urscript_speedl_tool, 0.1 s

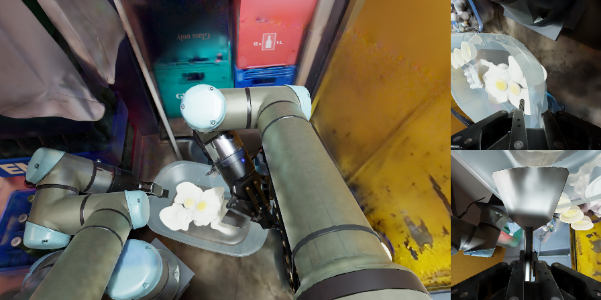R 92 544 165, 50 51 -70, 72 20 66, 14. L -191 676 285, 61 79 13, -79 57 22, 20. Camera 1005, 0 84 54, 100 0 0

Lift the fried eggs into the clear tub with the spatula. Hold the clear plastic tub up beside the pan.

speedl(in_tool([0.012, 0.052, -0.026, 0.08, 0.11, 0.01]), a=5) # right
rq_move(255) # right
speedl(in_tool([-0.003, 0.028, -0.031, -0.04, -0.08, -0.12]), a=5) # left
rq_move(255) # left
